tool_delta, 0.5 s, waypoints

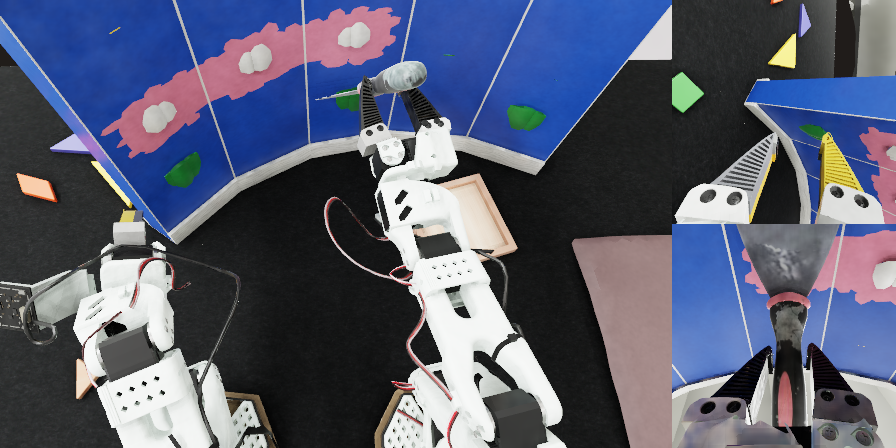R 48 323 285, -22 -20 95, -97 0 -23, 21. L -180 409 175, -31 62 72, 9 -74 67, 28. Camera 573, 2 91 42, 100 -2 0

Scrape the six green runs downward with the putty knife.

R501499513500500500479 L500500500500500500499
